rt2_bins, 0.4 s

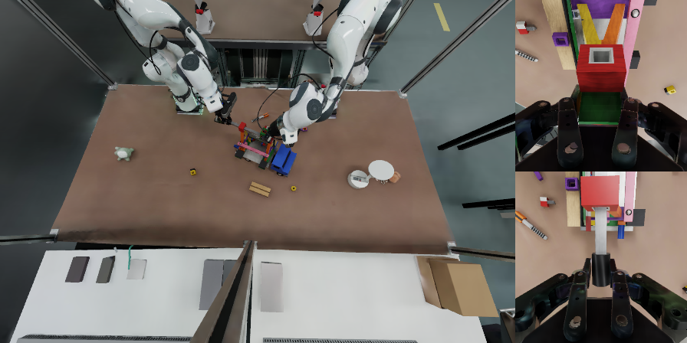R 329 -149 283, 1 22 -98, 91 -40 -8, 24. L 419 55 287, -21 -45 -87, 91 -42 0, 40. Camera 877 25 1053, -31 0 -95, -2 100 0

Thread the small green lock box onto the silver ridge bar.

0 128 129 128 116 103 128 255 126 125 128 128 128 128 254
